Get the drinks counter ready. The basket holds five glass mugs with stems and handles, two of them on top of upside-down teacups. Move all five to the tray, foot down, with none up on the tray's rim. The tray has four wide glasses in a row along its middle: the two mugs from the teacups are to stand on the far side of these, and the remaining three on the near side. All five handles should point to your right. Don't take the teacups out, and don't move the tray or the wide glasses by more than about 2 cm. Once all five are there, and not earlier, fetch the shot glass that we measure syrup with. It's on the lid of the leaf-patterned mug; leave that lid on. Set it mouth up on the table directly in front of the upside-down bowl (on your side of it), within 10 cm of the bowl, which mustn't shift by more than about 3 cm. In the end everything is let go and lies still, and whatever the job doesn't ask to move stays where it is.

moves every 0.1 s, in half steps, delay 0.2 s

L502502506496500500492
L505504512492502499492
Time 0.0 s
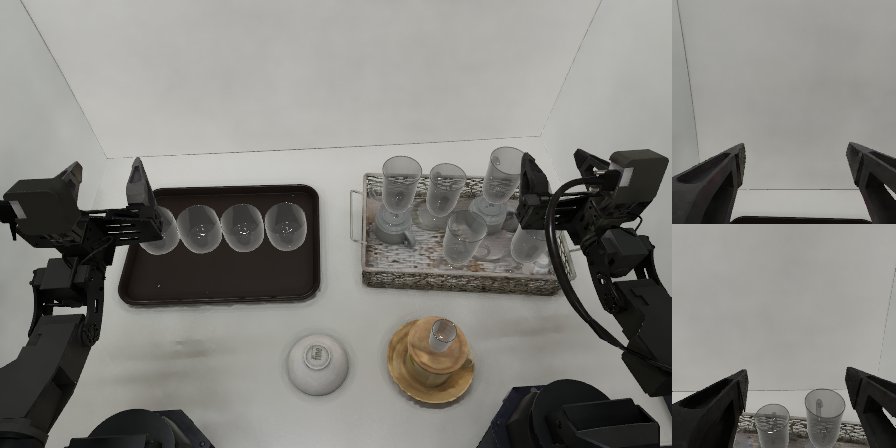C554 R571610356490503599599503510068 L428604347494493600600501506068

L515512537474506498488
L526512558460510497492
L541518573446514500489
L548522580438516503492
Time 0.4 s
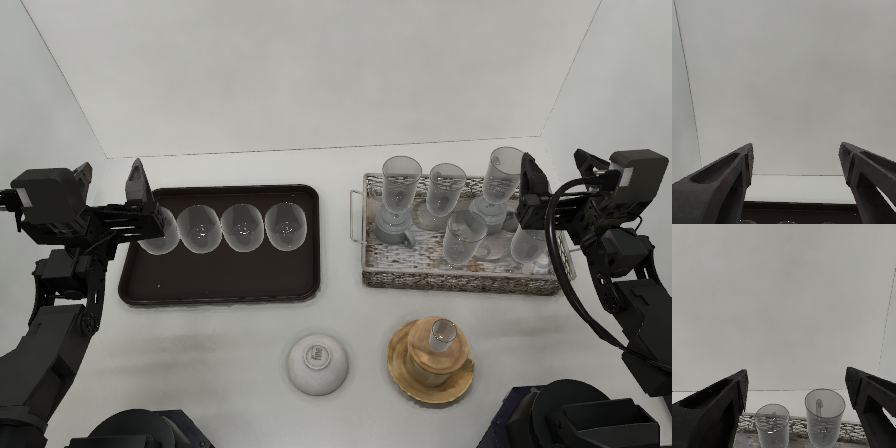C554 R571610356490503599599503510068 L429608350494505600600501506055

L558524577437520509488
L565524571439526514492
L576518562445534516488
L584518556447540516492
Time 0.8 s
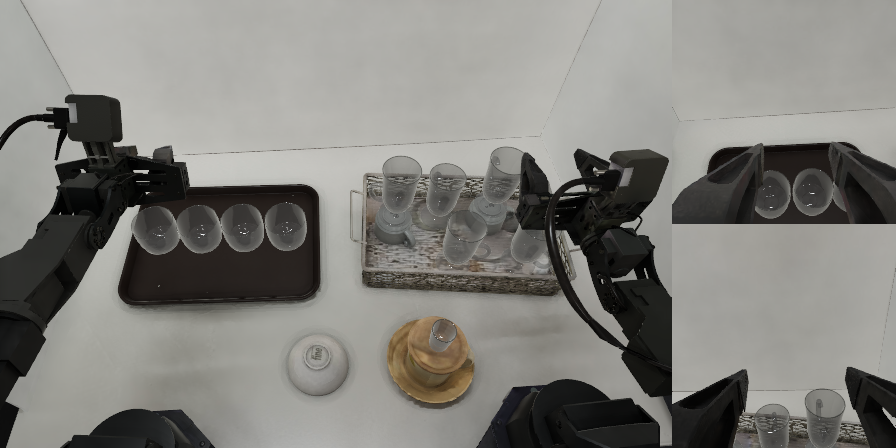C554 R571610356490503599599503510068 L437615363504543590600503494041

L599514549453550517500
L605510544457556517500
L616506537465564513500
L624502531469570510500
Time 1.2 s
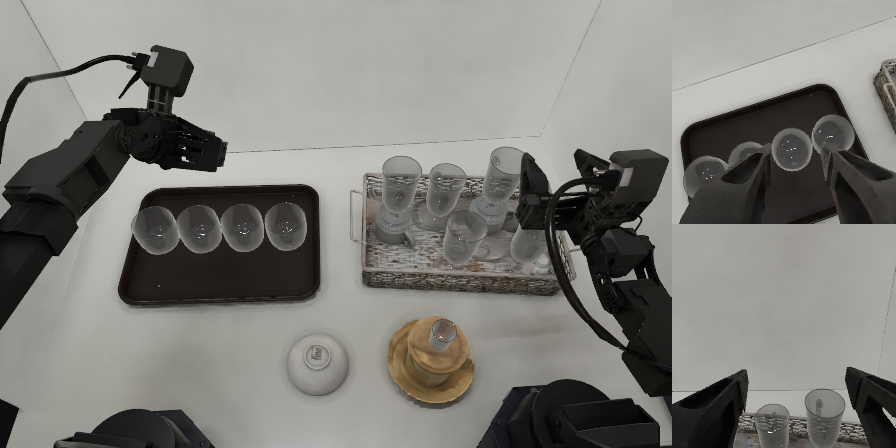C554 R571610356490503599599503510068 L451622373517572567594509466032

L630498526475576506500
L635496522480580503500
L635496516488582497500
L635496512492582493500
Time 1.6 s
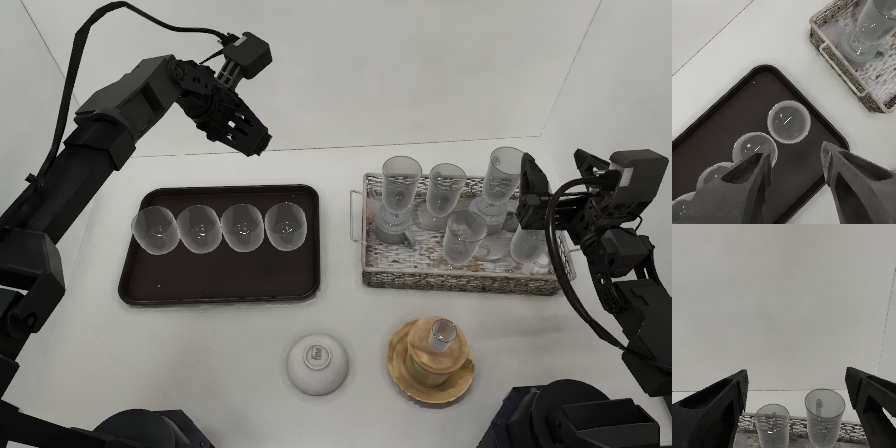C554 R571610356490503599599503510068 L471626378534586538569504428032

L636494510497580490500
L636496506499578486500
L632500504503574482500
L626504501505570480500
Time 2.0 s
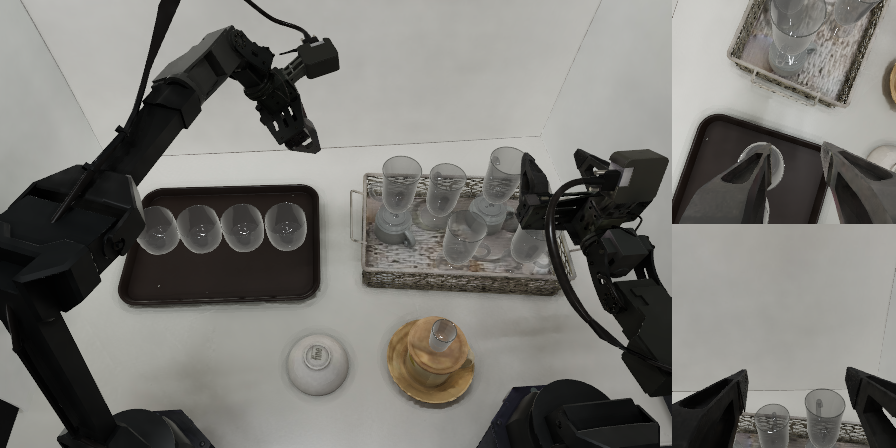C554 R571610356490503599599503510068 L493631382548587510526497403032

L622510499507562482500
L618516499507556482500
L604516500507542484500
L592516501509532487500
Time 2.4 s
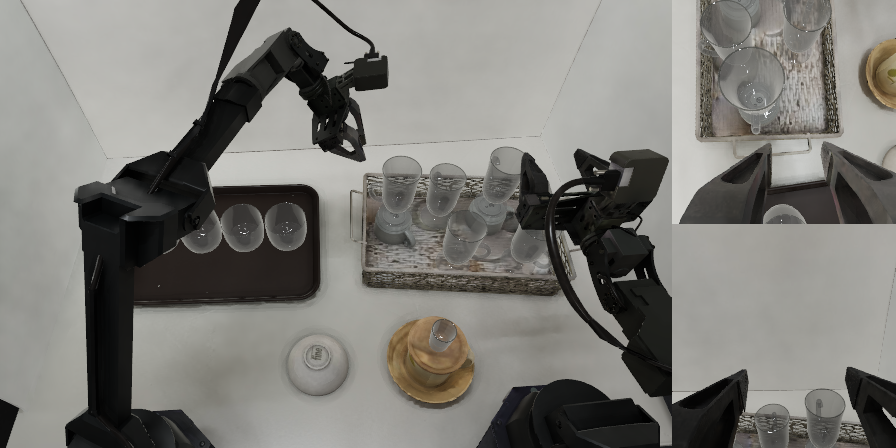C554 R571610356490503599599503510068 L513639384554583488485496401032

L564498499509520489500
L542482497509512491500
L524466496509506493500
L514458497509504493500
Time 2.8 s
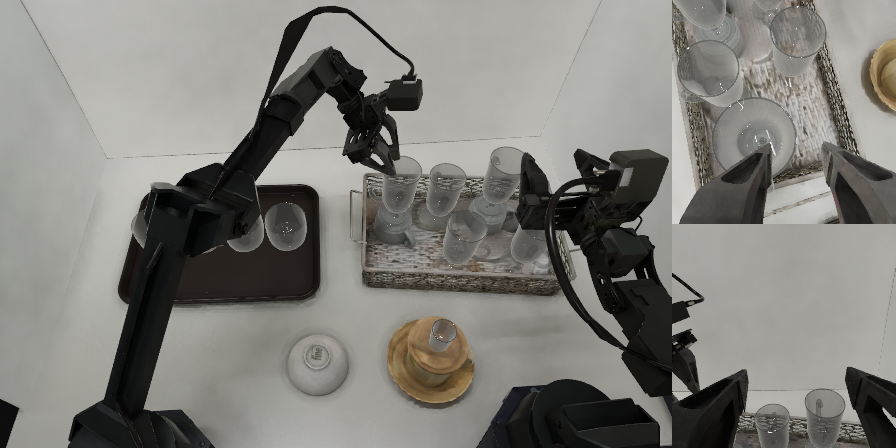C554 R571610356490503599599503510068 L526648385555581480468498405032

L512456495507504492500
L512454495507502492500
L512456495506502494500
L510456495506502494500
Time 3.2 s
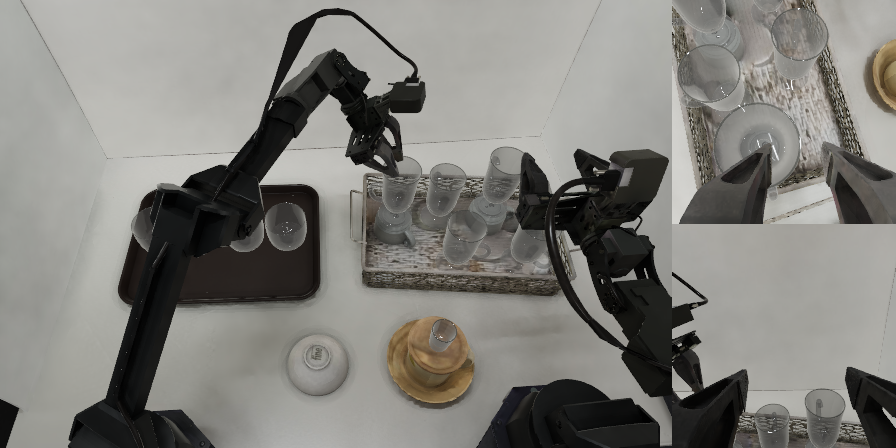C554 R571610356490503599599503510068 L526649385555581479467498405032

L510460495506502494500
L506466496504502496500
L504470498
L502476498
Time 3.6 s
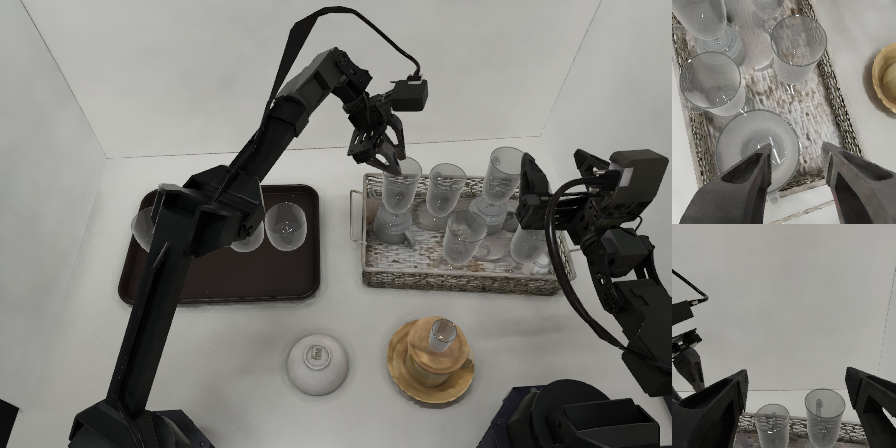C554 R571610356490503599599503510068 L528647384556580480466499406032

L500486500
L500494500
hold
hold
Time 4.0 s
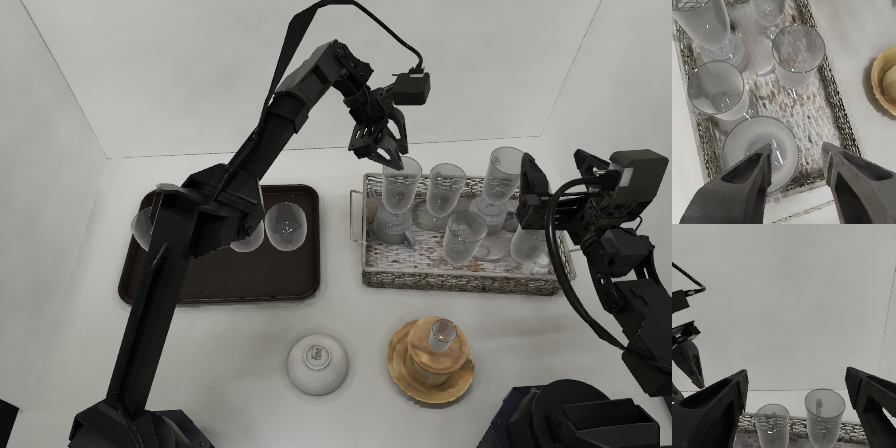C554 R571610356490503599599503510068 L528644384557580481466502406032

L507530492
L513558487
L511564489
L505556490
L498554494
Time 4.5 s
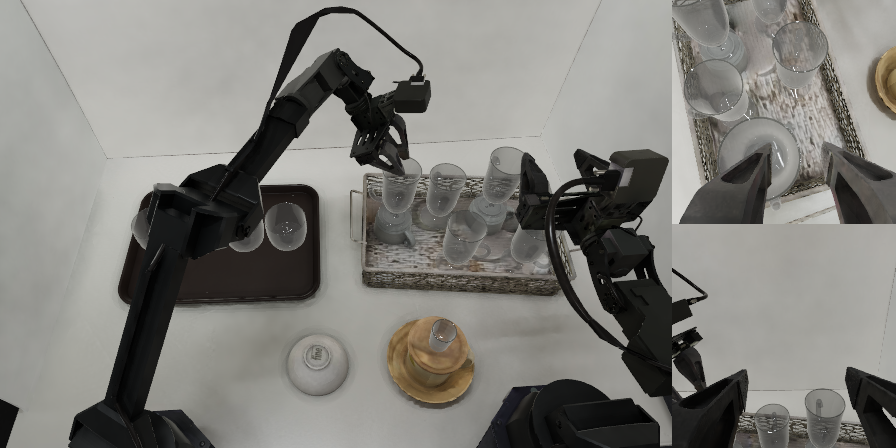C554 R571610356490503599599503510068 L529648384557580482466502406032

L496558498
L496558498
L496556498
L496544496
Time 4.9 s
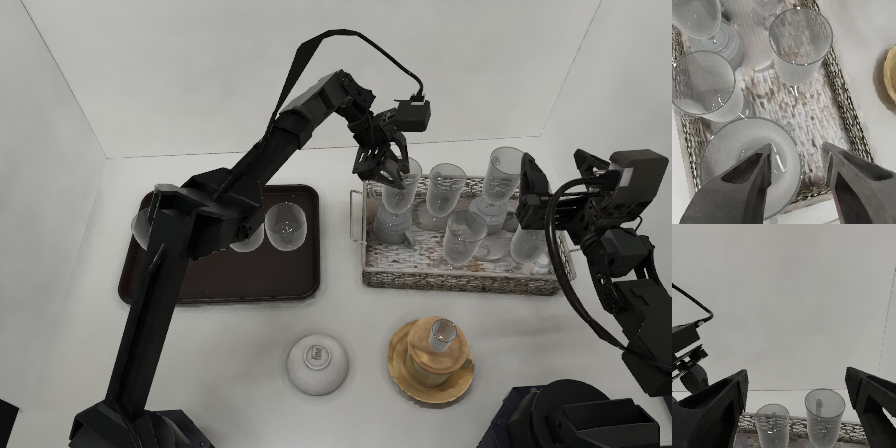C554 R571610356490503599599503510068 L530656383558580482466503406032

L496534496
L494530496
L494528496
L494528496
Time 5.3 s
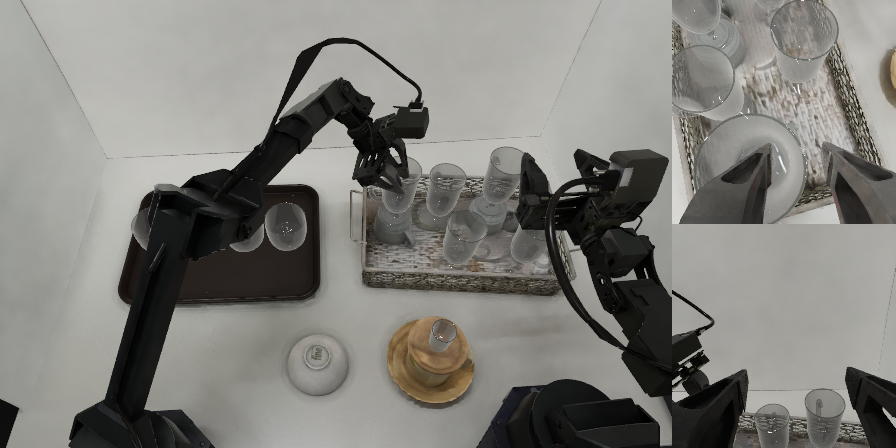C554 R571610356490503599599503510068 L530659383558580482466504406032

L494528496
L496526496
L496520498
L498516500
L498512500
L498506500
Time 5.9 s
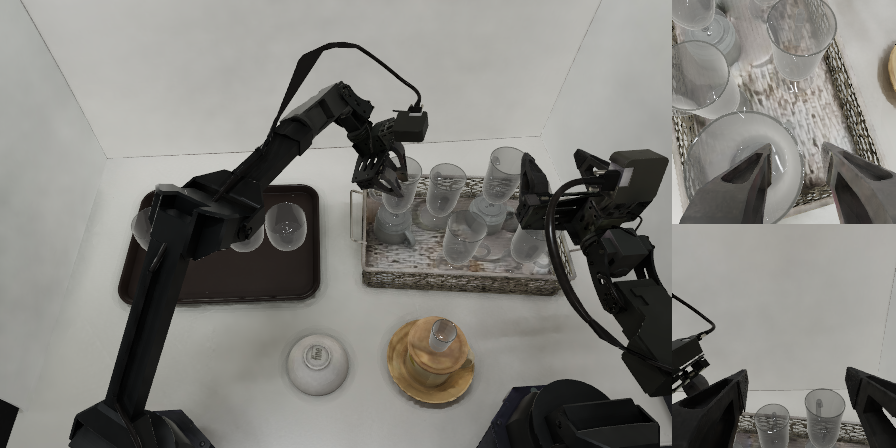C554 R571610356490503599599503510068 L530661383557580481466502406032

L498504500
hold
hold
L500500500500500500468
L500500500500500500468
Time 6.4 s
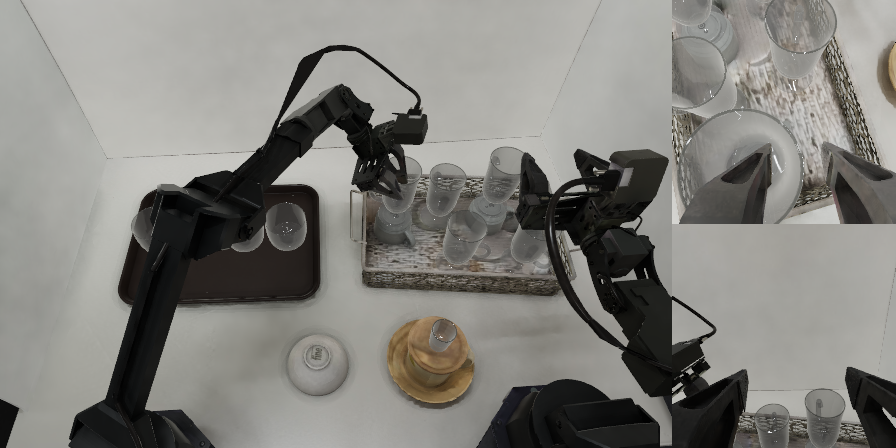C554 R571610356490503599599503510068 L530662382557580481466502406032

L500500500500500500483
hold
hold
hold
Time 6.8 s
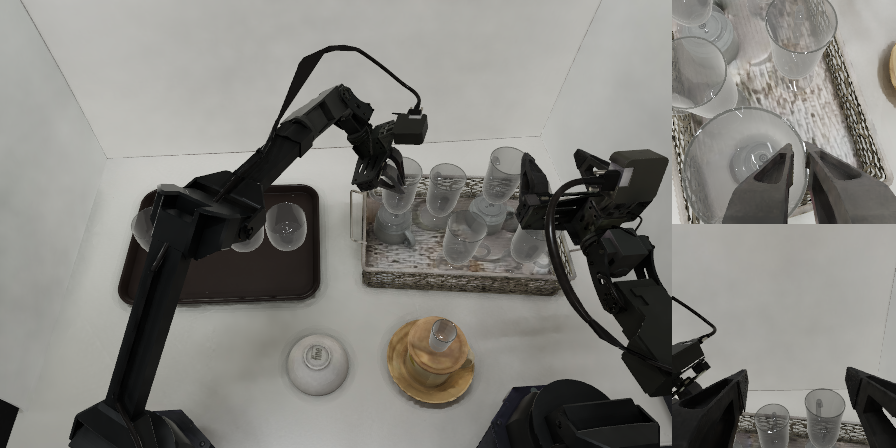C554 R571610356490503599599503510068 L530662382557580481466502406005

L500486500
L500472500
L500444500
L502420504
L506412506506500496496
L506416506508500495496
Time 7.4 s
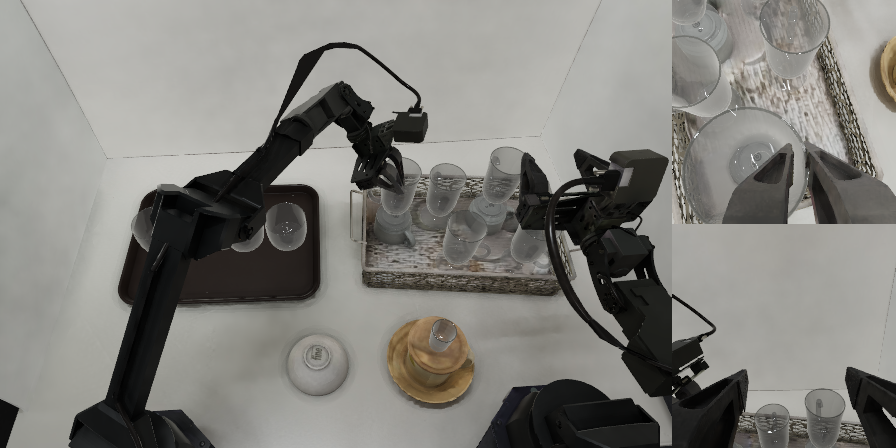C554 R571610356490503599599503510068 L529660381556580478466498406005

L503436508508498495496
L504446506508498495496
L503450508508498495496
L506450506508500495496
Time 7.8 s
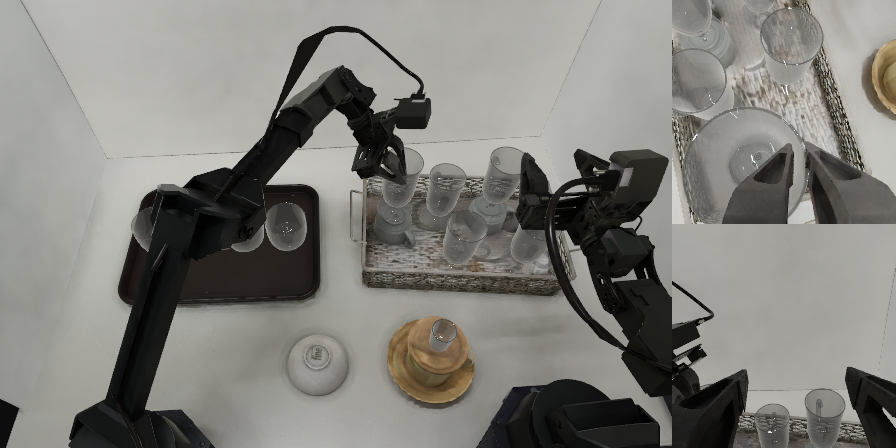C554 R571610356490503599599503510068 L529654381555580478466498406005

L504452506508500495496
L506456506508500495496
L504460506506498496496
L502466504506500496496
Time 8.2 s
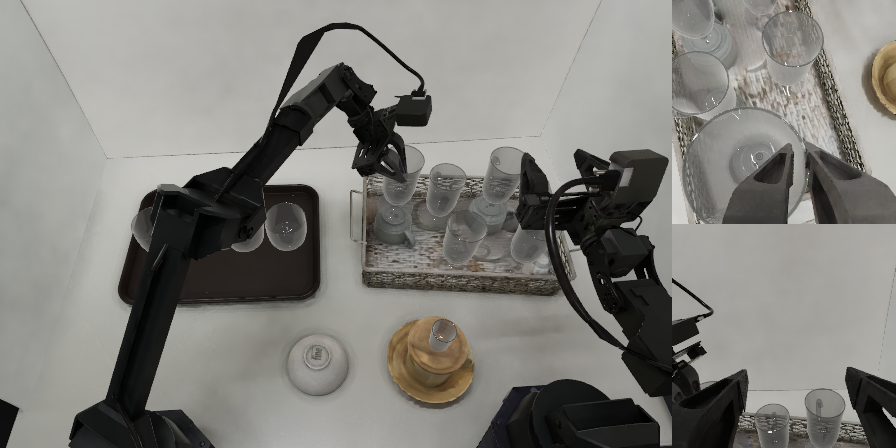C554 R571610356490503599599503510068 L529653382556580479466499406005

L502476502
L500488500
hold
hold
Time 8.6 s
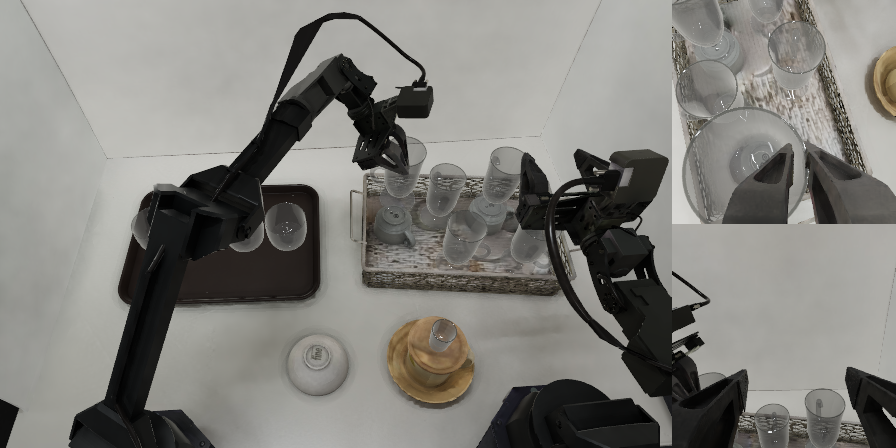C554 R571610356490503599599503510068 L530649382557580481466501406005

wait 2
L498500500500496500496
L496500500500492500496
L480504503498474500496
L468510504496458502496
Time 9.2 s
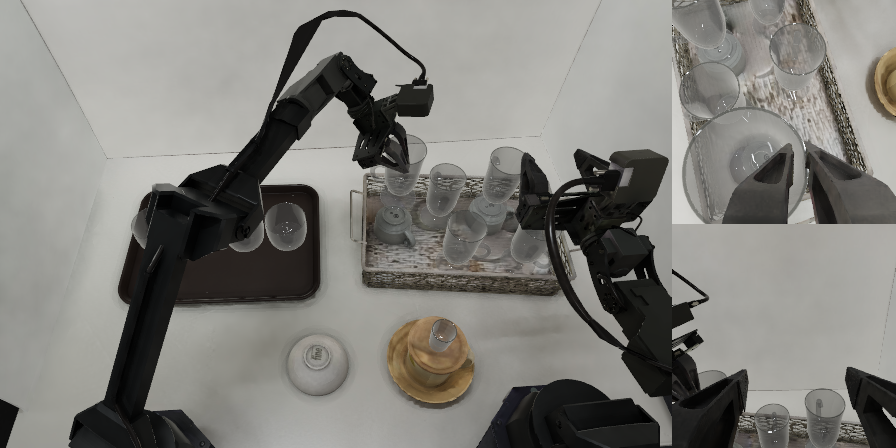C554 R571610356490503599599503510068 L530647383558580482467503406005

L451512512496442502496
L438514519496432502496
L432518523498428502496
L430518523498428502496
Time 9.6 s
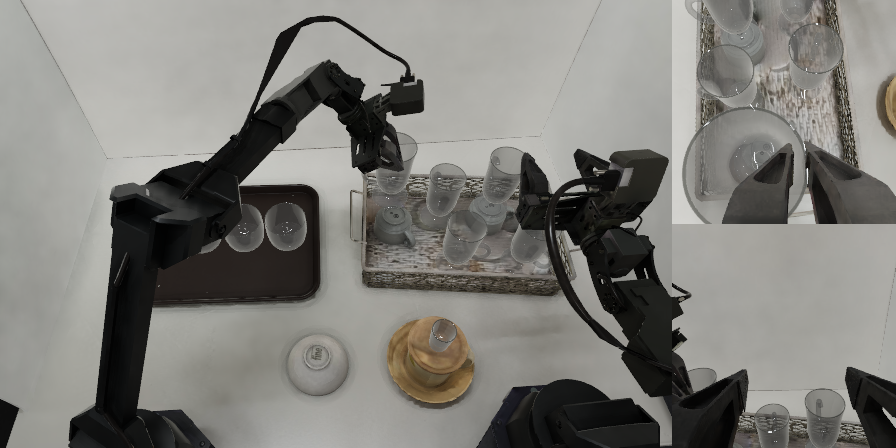C554 R571610356490503599599503510068 L526646383561579497492502400005

L432522523498428504496
L432522525498428504496
L430524525498430504496
L428524527498432504496
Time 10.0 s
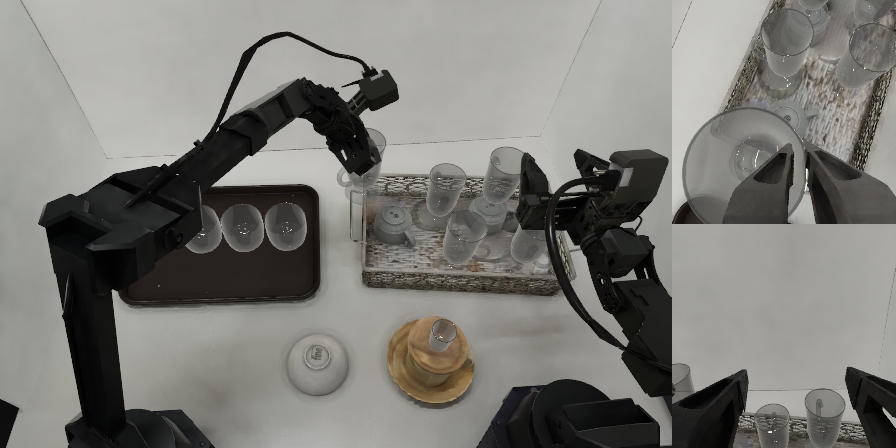C554 R571610356490503599599503510068 L516646387557579523536501407004

L426524529500432506496
L426526529500432506496
L426526529500434506496
L428526529499436508496
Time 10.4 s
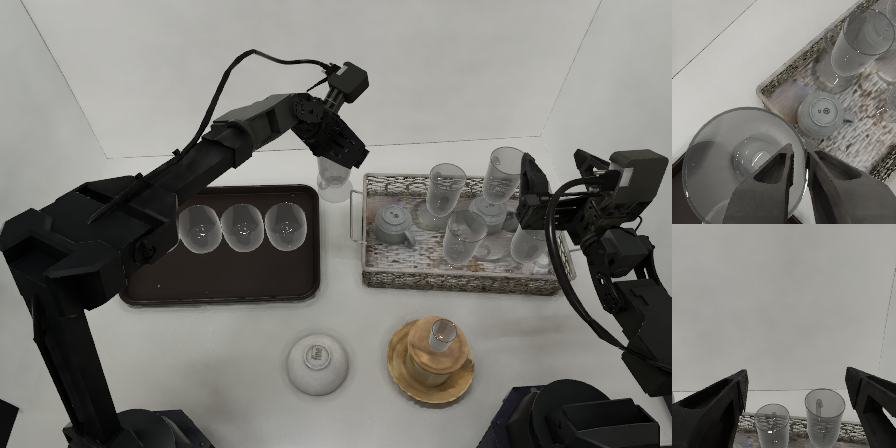C554 R571610356490503599599503510068 L504646392542579544573499432004

L424524530499436508496
L424526528499436510496
L422524528499438510496
L422524530499438510496
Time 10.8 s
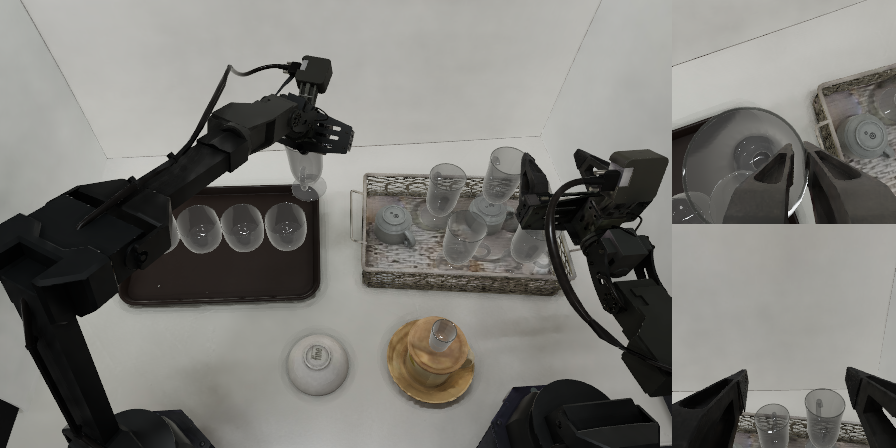C554 R571610356490503599599503510068 L491646397520580556596497471004

L421524534499436510496
L417530538497434512496
L409538537495434512496
L403538537495434512496
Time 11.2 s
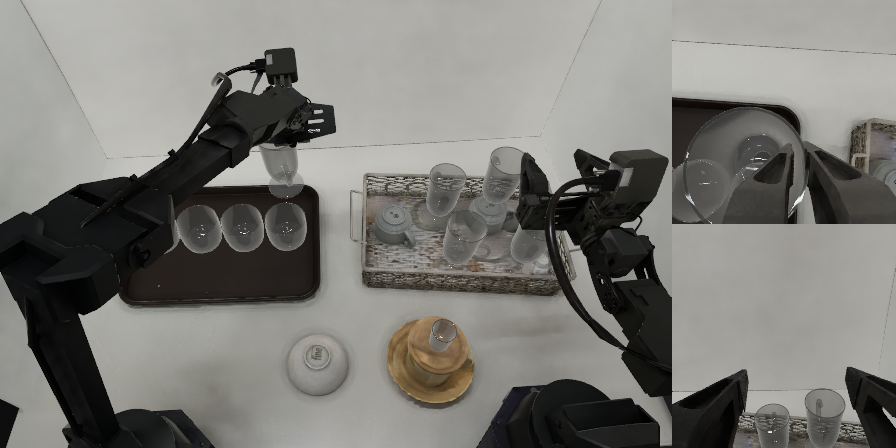C554 R571610356490503599599503510068 L479644401496580560599496512004

L395538538495432512496
L393538536493430512496
L393536532493430510496
L394534528493430510496
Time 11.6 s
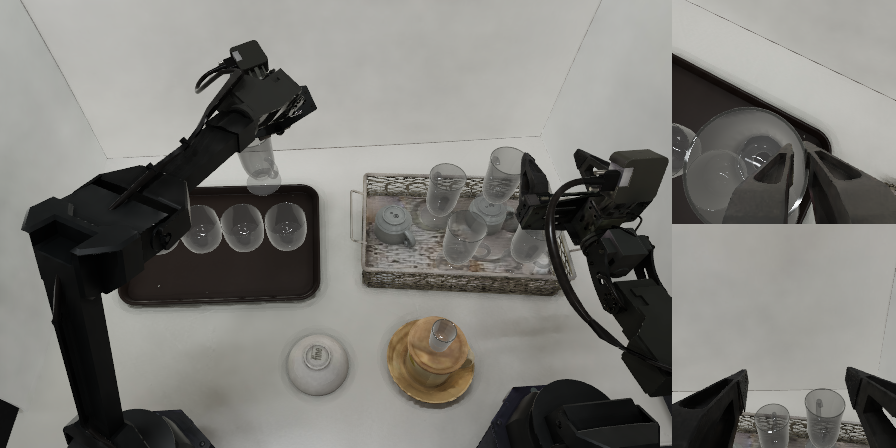C554 R571610356490503599599503510068 L465645406472581552586496552004

L390534526493430510496
L390536524493430510496
L396536520493436512496
L404540517493442510496
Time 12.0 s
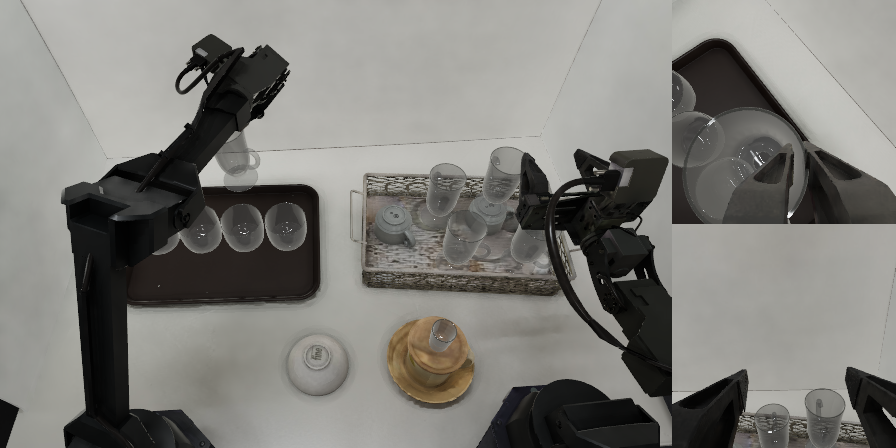C554 R571610356490503599599503510068 L450645410455582534556497582004

L429554511493460510496
L449570506493474510496
L472590502493488510496
L480602499493494510496
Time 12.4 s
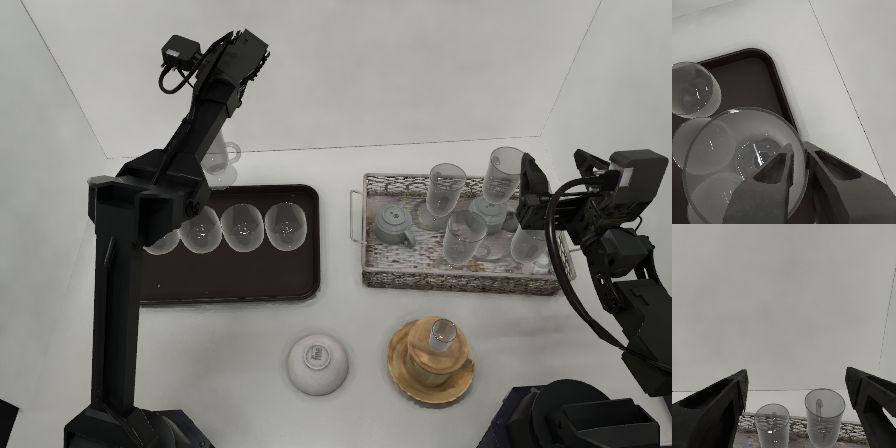C554 R571610356490503599599503510068 L437648412447583518529498596004

L482616493493498510496
L481626485491498511496
L481622485489500511496
L483614485489500511496
